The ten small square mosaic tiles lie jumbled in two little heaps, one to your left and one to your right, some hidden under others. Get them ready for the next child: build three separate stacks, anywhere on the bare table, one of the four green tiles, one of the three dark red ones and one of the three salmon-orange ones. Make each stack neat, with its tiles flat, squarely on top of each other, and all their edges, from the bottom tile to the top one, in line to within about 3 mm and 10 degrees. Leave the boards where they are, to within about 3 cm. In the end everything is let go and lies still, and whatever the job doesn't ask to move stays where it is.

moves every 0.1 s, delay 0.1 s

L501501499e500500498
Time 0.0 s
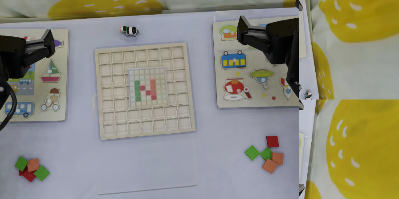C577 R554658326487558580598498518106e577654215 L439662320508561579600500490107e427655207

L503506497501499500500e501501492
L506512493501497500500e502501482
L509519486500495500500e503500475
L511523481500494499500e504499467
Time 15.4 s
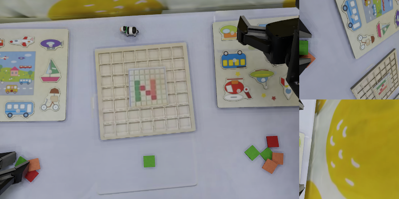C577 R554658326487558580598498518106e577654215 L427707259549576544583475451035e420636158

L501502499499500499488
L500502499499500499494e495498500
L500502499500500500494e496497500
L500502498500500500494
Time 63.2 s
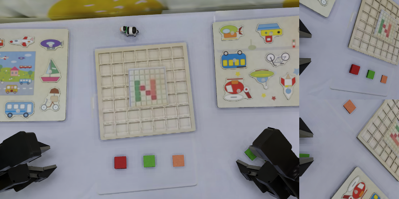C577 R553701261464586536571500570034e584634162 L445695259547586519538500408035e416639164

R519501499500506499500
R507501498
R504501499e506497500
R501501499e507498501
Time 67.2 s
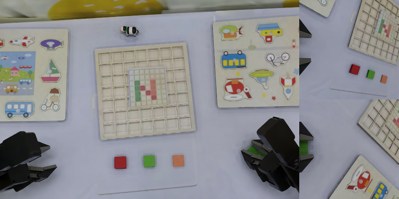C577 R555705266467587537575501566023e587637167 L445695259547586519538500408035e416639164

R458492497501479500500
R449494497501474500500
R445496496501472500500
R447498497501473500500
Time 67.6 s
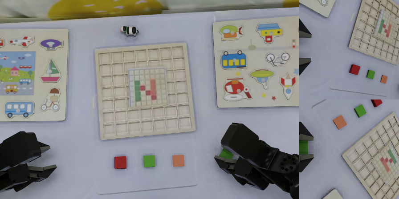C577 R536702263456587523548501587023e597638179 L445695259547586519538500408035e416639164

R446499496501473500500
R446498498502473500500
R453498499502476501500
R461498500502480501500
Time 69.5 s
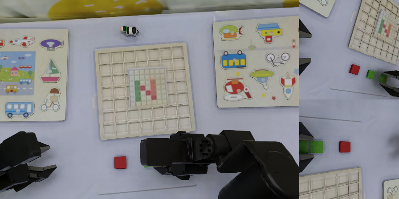C577 R502702260450587498495500600023e592648208 L445695259547586519538500408035e416639164

R482508498
R489509499
R495509500
R498506501
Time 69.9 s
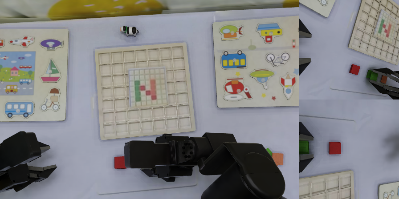C577 R497705259450587498495500600023e587650209 L445695259547586519538500408035e416639164

R499503500
R500502500
R500502500
R500502500
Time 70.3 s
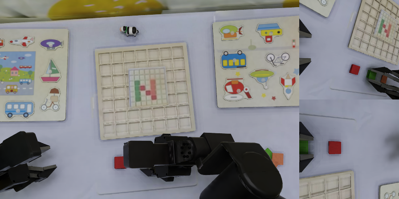C577 R496706259450587498495500600023e587651209 L445695259547586519538500408035e416639164

hold
hold
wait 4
R500500500500500500514
R500500500500500500512
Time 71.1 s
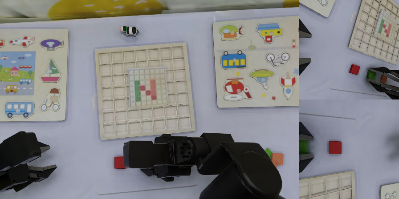C577 R496706259450587498495500600025e587651209 L445695259547586519538500408035e416639164

R500500500500500500508
hold
R500497500
R500494500
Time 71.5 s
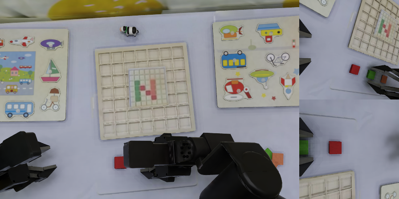C577 R496706259450587497495500600034e587651209 L445695259547586519538500408035e416639164

R501489500500501500500
R503485500500502500500
R510486500500509500500
R517489500500515500500
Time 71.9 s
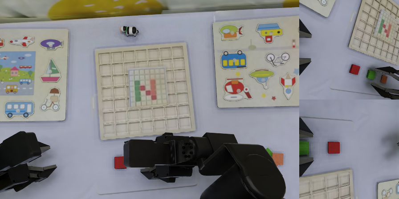C577 R497702259450587499499500600034e587650208 L445695259547586519538500408035e416639164

R525495496500522500500
R530498496500527500500
R531499492498529501500
R532500493499529501500
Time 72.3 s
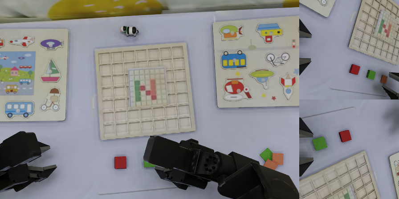C577 R507699259453586517532499595034e587649193 L445695259547586519538500408035e416639164

R528501493499525500500
R524501493498521500500
R516500496499514500500e482491470
R511501497499508500500e487494481
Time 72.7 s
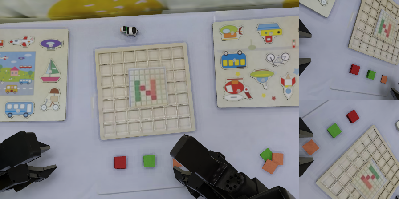C577 R518699258461586532561499579034e580645175 L445695259547586519538500408035e416639164

R505500498499504501500
R503500499
R501499500
hold
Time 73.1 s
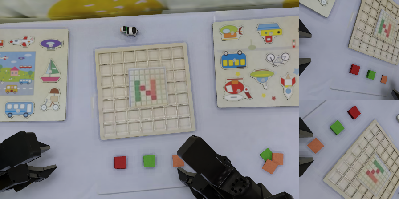C577 R519699257462586533565500576034e577643171 L445695259547586519538500408035e416639164

hold
R500500501e500500501
R500500502501501500500e500500500
R499501503502502501500e500499498
R499501504502503502500e500497496
R501501505503505502500e499497495
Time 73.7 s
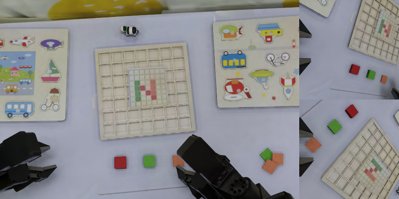C577 R519699258461585535566500575034e577643170 L445695259547586519538500408035e416639164

R501501507504507502500e499496493
R502501508504508503500e499495493
R503500509504510504500e499495492
R506500509504512503500e499494491
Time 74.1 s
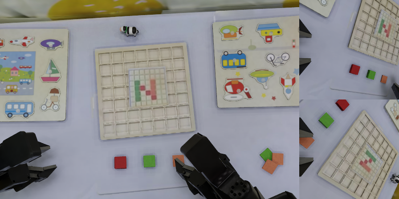C577 R518699262462581545575499567034e577641168 L445695259547586519538500408035e416639164

R509499510504514503500e499494491
R512498510504516504500e499493490
R517498509503518504500e499492489
R522498507502520503500e499492489
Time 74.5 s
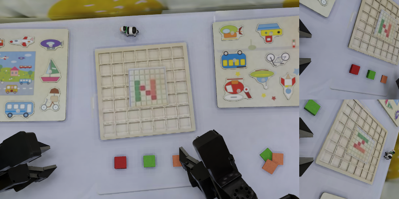C577 R521698266467576556586499551034e576639164 L445695259547586519538500408035e416639164

R526499505501521503500e499491489
R530500502499522503500e499491490
R534501499498524502500e499491490
R537501496497524501500e499491490
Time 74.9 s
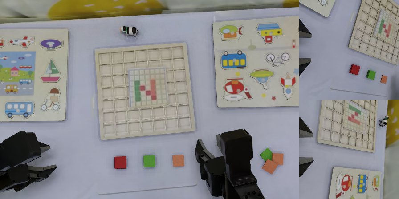C577 R533696269485573566598504518034e576635160 L445695259547586519538500408035e416639164

R538504491495524501500e499491491
R538504488495523500500e500491491
R536506484494522500500e500491491
R534507481492521500500e499492492
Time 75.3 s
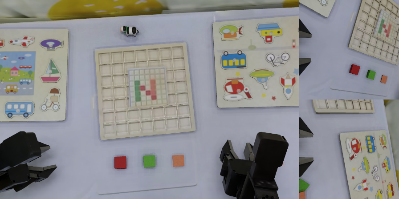C577 R548697265507578563598506482034e575632156 L445695259547586519538500408035e416639164

R532506479492519500500e499493493
R528505480493517500500e500493493
R523504481493514499500e500494495
R518504483494511499500e500496496
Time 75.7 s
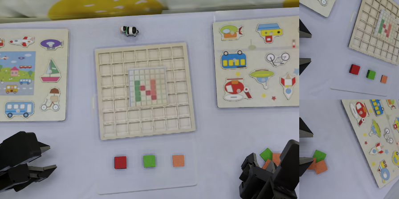C577 R559700257522584550590503456034e575629153 L445695259547586519538500408035e416639164

R513503487496508500500e500496497
R508502492497505500500e499497498
R504501497e499499499
R502500499
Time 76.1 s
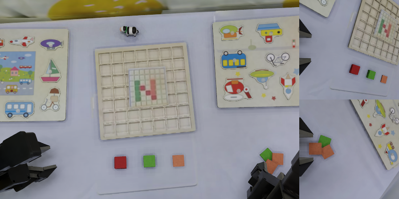C577 R564700253526586543585500447034e575628152 L445695259547586519538500408035e416639164

hold
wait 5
R503502504505500497500
R505503508510500494500
R503508507511499493500e516497503
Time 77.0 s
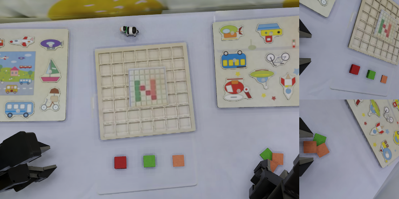C577 R565700254529584546584500446034e575628152 L445695259547586519538500408035e416639164

R504510509512499493500e519501507
R502513506509498494500
R500514503505499497500
R499512501e509506509
